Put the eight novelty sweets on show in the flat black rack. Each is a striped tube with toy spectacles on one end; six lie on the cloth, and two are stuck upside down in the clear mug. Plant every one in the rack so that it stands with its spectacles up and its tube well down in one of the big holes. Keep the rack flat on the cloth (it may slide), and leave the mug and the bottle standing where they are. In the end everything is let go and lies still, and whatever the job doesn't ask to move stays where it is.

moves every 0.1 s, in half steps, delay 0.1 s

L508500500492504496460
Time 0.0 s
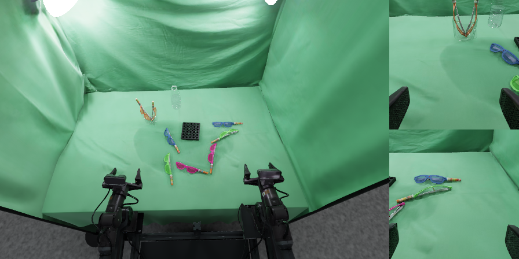C557 R568719343493534594600503506100 L423722340501530595600503498100

L518498503484508491460
L528498503473512485460
L536494506467514480461
L542496506463514476474
L544498506459514476490
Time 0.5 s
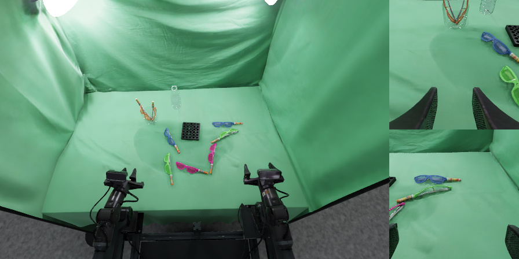C557 R568719343493534594600503506100 L428723340511546588599496490029

L546500504457512476500
L546502504457510478500
L548504504457506478500
L548506506455504480500
L546506506455500484500
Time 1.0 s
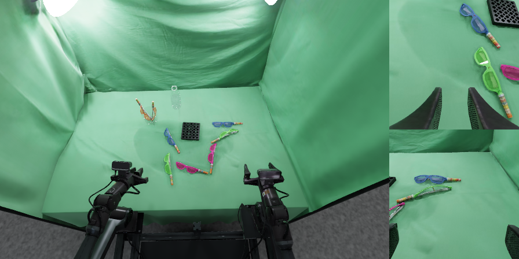C557 R568719343493534594600503506100 L437724341525567569597477487028

L544508506454500488500
L546510504452498490500
L546512504452498492500
L550512504452496494500
L552514504452494496500
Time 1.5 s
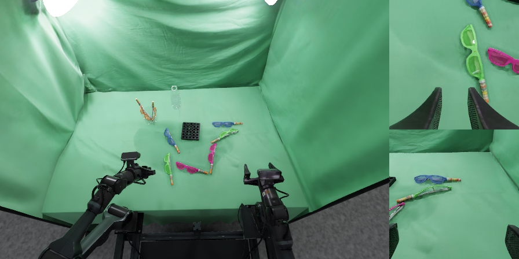C557 R568719343493534594600503506100 L445727342529584545595470495028

L556516503452492498500
L556518503452490500500
L558522503452488504500
L560526503452488506500
L560532501458490508500
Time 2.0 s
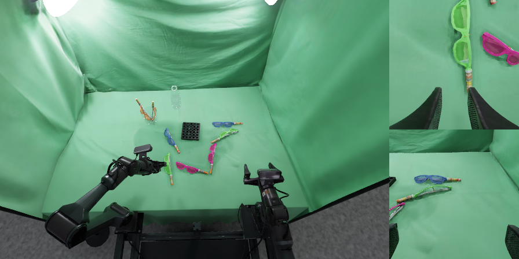C557 R568719343493534594600503506100 L456732344525596516596473510028

L554534498464494510500
L546528498470496509500
L534520498478496505500
L524518497484498505500
L520520497486500505500
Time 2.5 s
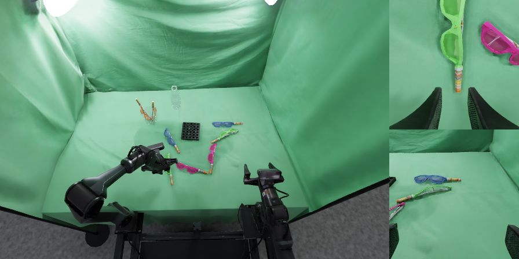C557 R568719343493534594600503506100 L464738344518598499597482516028

L516520497488502505500
L514518497490502504500
L514516497490502504500
L514514497492502504500
L514514497492502504500
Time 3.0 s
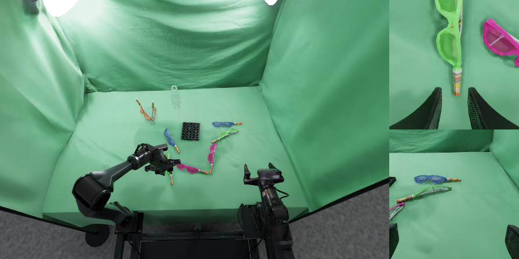C557 R568719343493534594600503506100 L466742344515599494598486515028

L512510497492502502500
L510506498494500502500
L508502498
L508500498
L506500498
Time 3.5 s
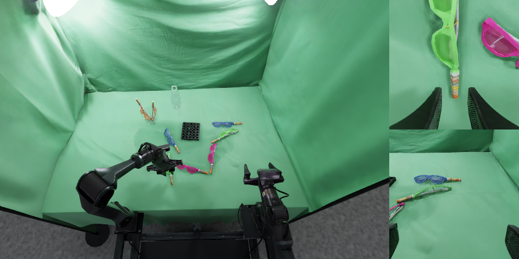C557 R568719343493534594600503506100 L467744344513599492598488514028

L506500498
L504500496
hold
hold
hold
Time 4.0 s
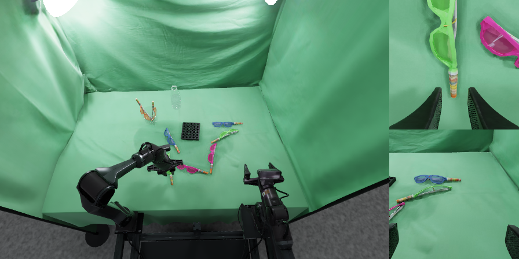C557 R568719343493534594600503506100 L468744343513599491598488515028

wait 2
L502520498494496504500
L506538496488494505500
L506534496490494506500
L504532496492498506500
L504528496494500506500
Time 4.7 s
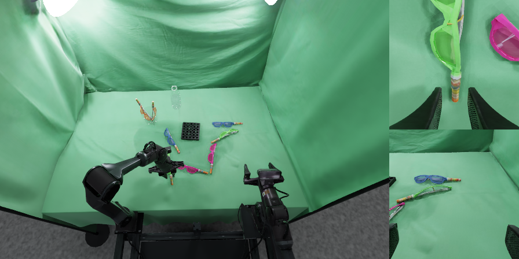C557 R568719343493534594600503506100 L468749342510598484598493518028

L504530498494500506500
L504526498494500506500
L504522500
L504516502498500502500
L504516502498500502500
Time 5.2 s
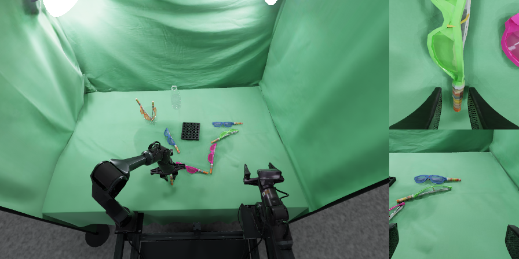C557 R568719343493534594600503506100 L468754340505597478598499518028

L504516500496502502500
L504518498496502504500
L502512500
L500510500
L500510500
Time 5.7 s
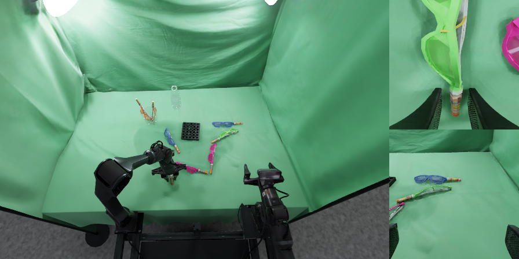C557 R568719343493534594600503506100 L469755340504597476598500518028

L500510500
L498510500
L498510500
L498510500
L498510500
L498510500
L498510500
L498510500
L498510500
L498510500
L498504500500500500471
L498498500500500500471
L500500500502500500485
L500500500502500500491
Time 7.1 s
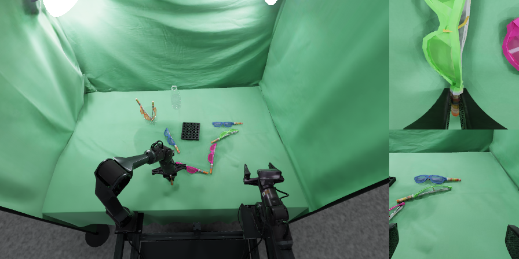C557 R568719343493534594600503506100 L469755340503597476598501518009

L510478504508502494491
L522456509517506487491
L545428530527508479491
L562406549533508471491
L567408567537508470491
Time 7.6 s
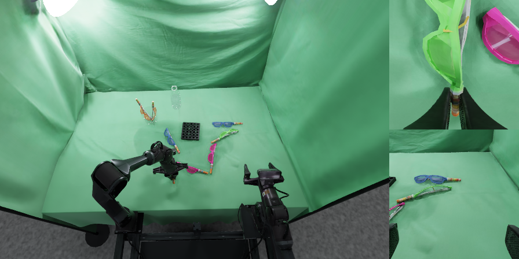C557 R568719343493534594600503506100 L474749343510598485599492514009

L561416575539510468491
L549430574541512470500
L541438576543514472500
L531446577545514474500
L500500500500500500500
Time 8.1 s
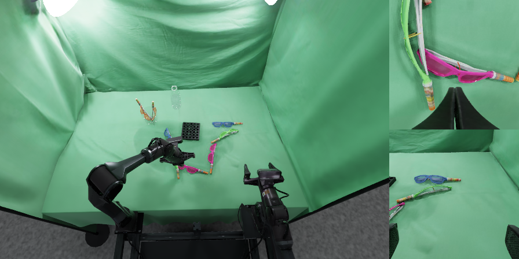C557 R568719343493534594600503506100 L485738356527596507596473501000

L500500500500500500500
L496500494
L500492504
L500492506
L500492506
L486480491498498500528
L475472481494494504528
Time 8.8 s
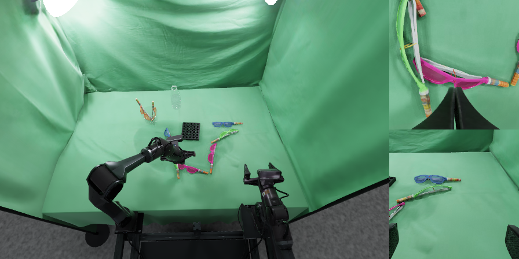C557 R568719343493534594600503506100 L484739356526596506596473502008

L473472477494494504519
L469476475486490509500
L469480477481488513500
L471482481483490513500
L476494489487492511500
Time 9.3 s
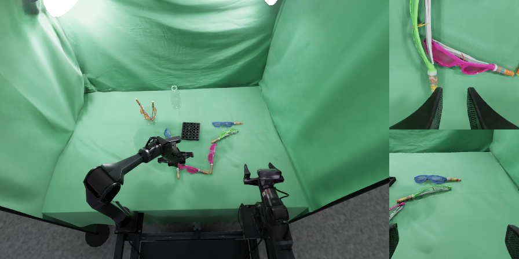C557 R568719343493534594600503506100 L480736350521598496597480510027

L482504497492496510500
L488510501494496508500
L488512499494498508500
L488512499494498508500
L488510499494498508500
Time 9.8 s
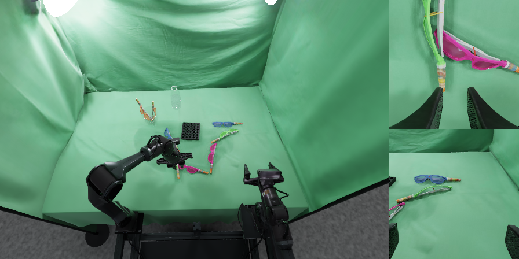C557 R568719343493534594600503506100 L479739349517598491598484513027

L490504502498498506500
L490498504
L492496504
L492496504
L492496504
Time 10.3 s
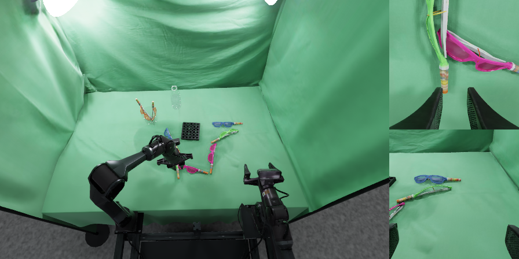C557 R568719343493534594600503506100 L479740349515598490598486514027

L492494504
L494496504
L494496502
L498496502
L498496502
hold
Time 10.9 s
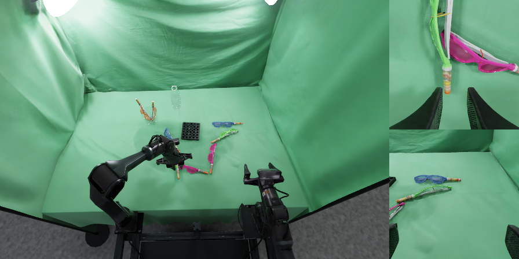C557 R568719343493534594600503506100 L478740350514598490598487514027

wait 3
L498516502494500506500
L494532502488498509500
L494532502488498509500
L494538496488498509500
L496536494488500509500
L498536492490500510500
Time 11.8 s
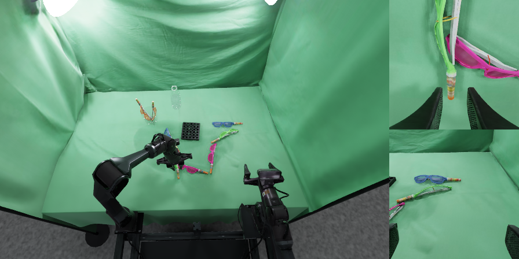C557 R568719343493534594600503506100 L477744350510598484599493515027

L498534492490502508500
L498530492492502508500
L500526494492502506500
L500524492492502506500
L500524492494502506500
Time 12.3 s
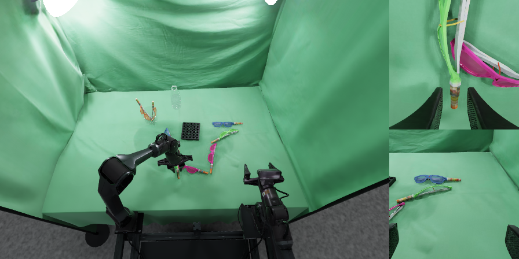C557 R568719343493534594600503506100 L477748349506598480599497515027

L500524490494502506500
L500518492494502504500
L500514494
L502510494
L502510494
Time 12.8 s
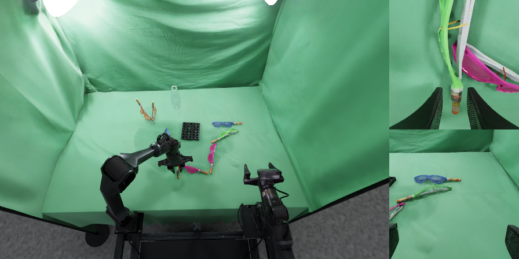C557 R568719343493534594600503506100 L476750349504597478599499515027

L500510494
L500508496
L500504496
L502502496
hold
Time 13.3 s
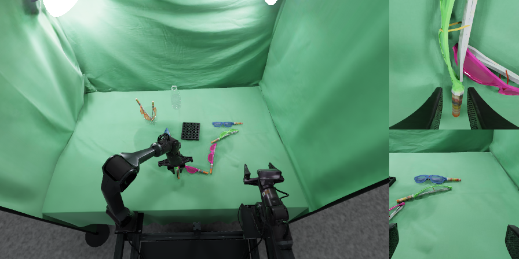C557 R568719343493534594600503506100 L476751349503597477599500515027

hold
hold
hold
L500502500500500500473
L500504500500500500473
L500504500500500500486
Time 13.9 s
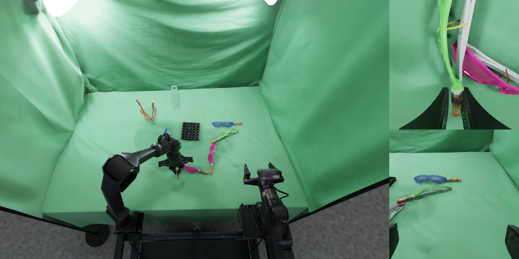C557 R568719343493534594600503506100 L476751348503597477599500515009

L500504500500500500491
L500504500500500500491
L500504500500500500491
L502494504506502492491
L502488506513502485491
L501480512519504475491
L505470520527504467491
L507466530532504463491
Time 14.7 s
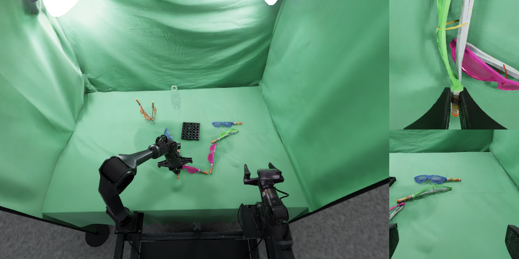C557 R568719343493534594600503506100 L477750349511598483599490511009

L506466536536504464491
L506468542539506468491
L506470546541506470491
L506470552545504474491
L506468554547504476491
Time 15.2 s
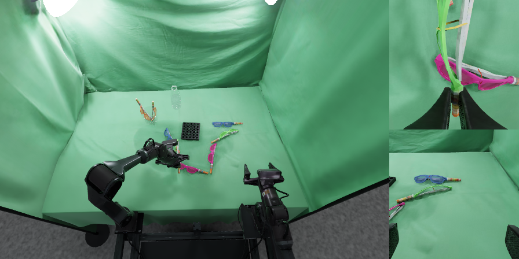C557 R568719343493534594600503506100 L478746356531595505595469500009

L505468558549504480491
L503468560549504484491
L501468564550502490491
L501468566550502494491
L499468568552502498491
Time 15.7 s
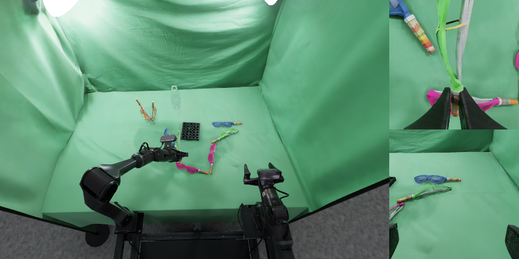C557 R568719343493534594600503506100 L479742367540586531592463485009

L501470568552502502491
L499474570550500506491
L501478570548498510491
L501480570547498514491
L501480574547498518491
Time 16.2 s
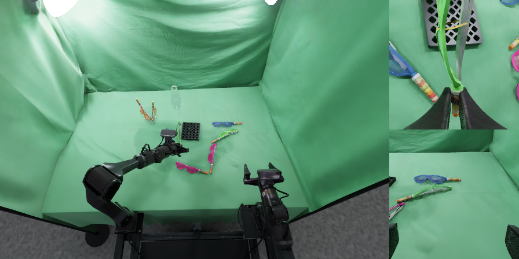C557 R568719343493534594600503506100 L480738380538573556592474472009

L500478580547494520491
L502472588545490520491
L506472592541488518491
L504476588533488514491
L503478578528488509491
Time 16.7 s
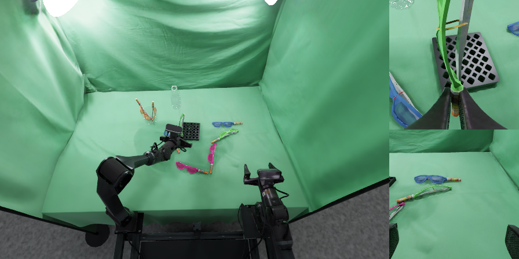C557 R568719343493534594600503506100 L482737396525560576596497471009

L501480560520490505491
L498484550514490503491
L496486544510492498491
L496488540508492498491
L496488534508492496491
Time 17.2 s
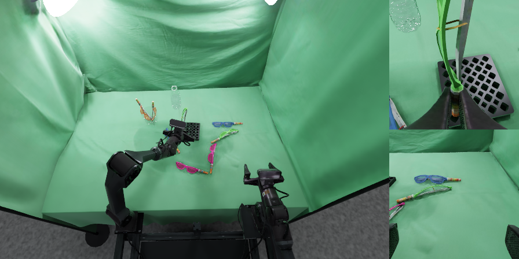C557 R568719343493534594600503506100 L483738403522557579596501473009

L495486532508494496491
L493486530506494496491
L493486532506494496491
L495484530506494496491
L495484524506494498491
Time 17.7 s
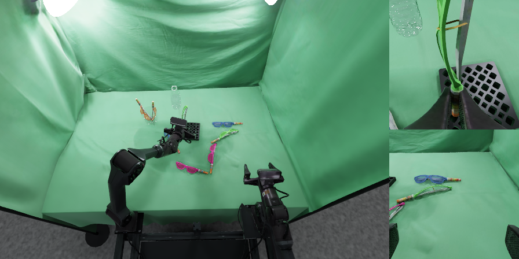C557 R568719343493534594600503506100 L484739408521556581597500475009

L495484516506496498491
L493484514506496498491
L493484512504496498491
L491484512504496496491
L493482512506496498491
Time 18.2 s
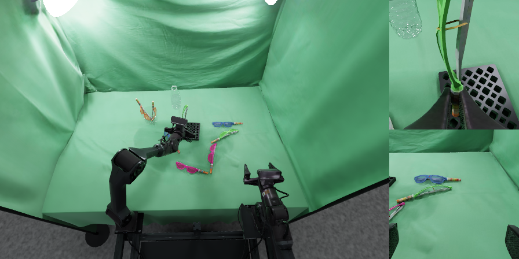C557 R568719343493534594600503506100 L484739409520555581597501475009

L494486510504496498491
L496488506
L496492504
L498494502
L498496500
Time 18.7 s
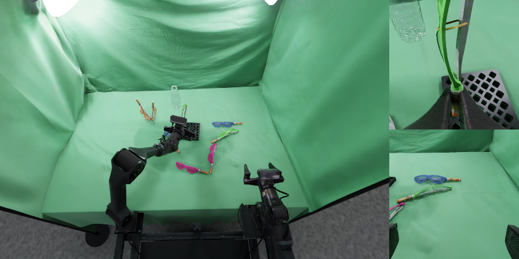C557 R568719343493534594600503506100 L483738410519554582597501476009

L500496500
L500496500
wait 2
L501502522502498498491
L502508544504496496491
L502524552502494498491
L502546544498494502491
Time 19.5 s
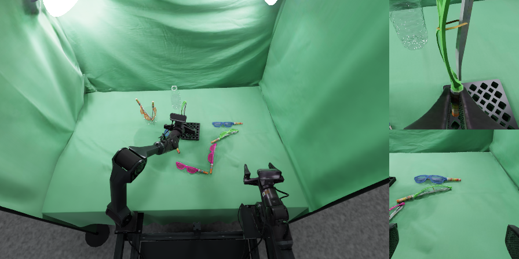C557 R568719343493534594600503506100 L483736415518551584598499479009

L503552526494498504491
L503552514494500506491
L508540504494502504491
L516532497496504504491
L506522498496502502491
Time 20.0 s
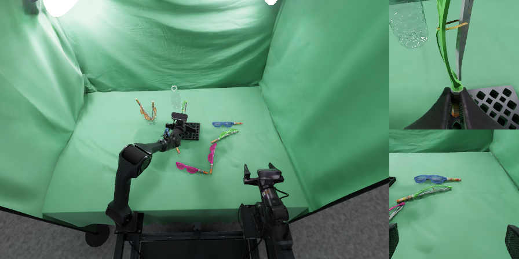C557 R568719343493534594600503506100 L484743419516553583598500480009

L496518500
L486516501496498502491
L482516501
L494516500
L506516496
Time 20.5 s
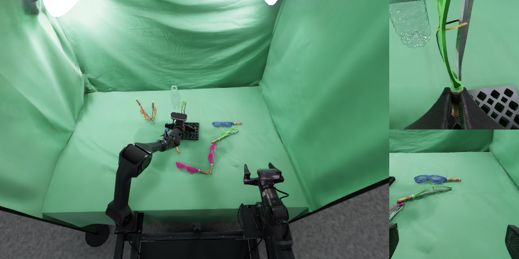C557 R568719343493534594600503506100 L482744420515553583598500482009

L512516497
L512514499498504500491
L512514499
L510516498
L508516494512502499491
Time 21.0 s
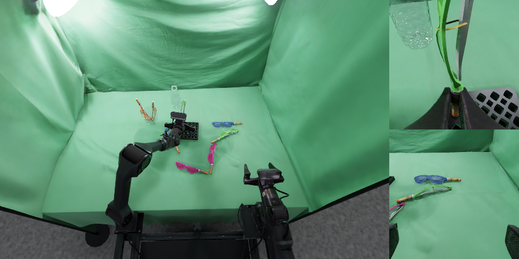C557 R568719343493534594600503506100 L482743420515553583598500482009

L507518488528502495491
L507520484534502494491
L509526478534504494491
L509526480522506497491
L509526484508506500491
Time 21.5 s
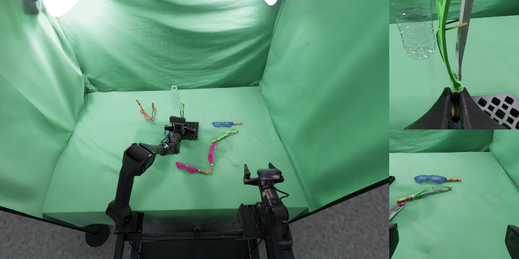C557 R568719343493534594600503506100 L482743420516532593599499483009

L509526486496506504491
L508524490488504505491
L508522490482504505491
L508524490484504505491
L508524490486504503491
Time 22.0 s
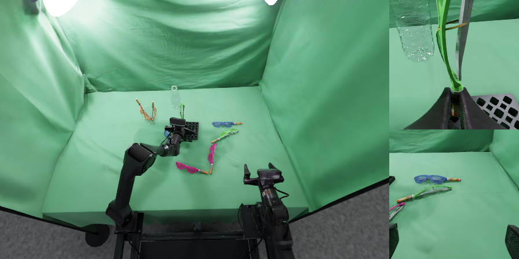C557 R568719343493534594600503506100 L482743420517534593598501482009

L506524492490504502491
L504524490490504502491
L504524490492502502491
L504522492492502502491
L502522492492502502491
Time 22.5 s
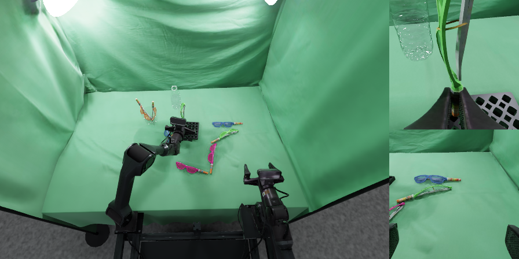C557 R568719343493534594600503506100 L482743420517535592598500482009

L504520492494502502491
L504518494494502502491
L502516494
L502516494
L502514494
L502514494
L502512496
L502512496
L502512496
L502510496
L502510496
L502510496
L502510496
L502510496
L502510496
L500510496
L502508496
L502510496
L502496500500500498491
L504482506502500496491
L502472506504500496491
L502466506506500496491
L500454506510498494491
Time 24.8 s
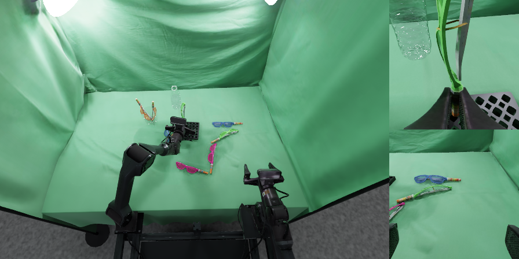C557 R568719343493534594600503506100 L483743419518537591598499481009

L498444508512498495491
L496434506514498493491
L494424506518496493491
L488418497520496493491
L486412493522496493491
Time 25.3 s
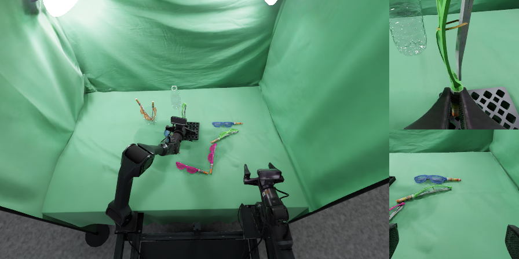C557 R568719343493534594600503506100 L484742416521541589598498478009

L477418485510496498491
L471424483500496504491
L473430479494498506491
L479434483496498504491
L480436489502498502491
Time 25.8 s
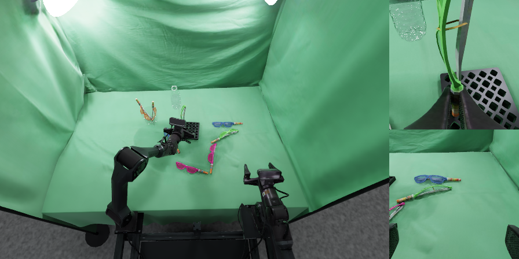C557 R568719343493534594600503506100 L482741409521554582597499475009

L482436497506496500491
L483440513512494499491
L485444527518492499491
L486448535520490497491
L486448541522490497491
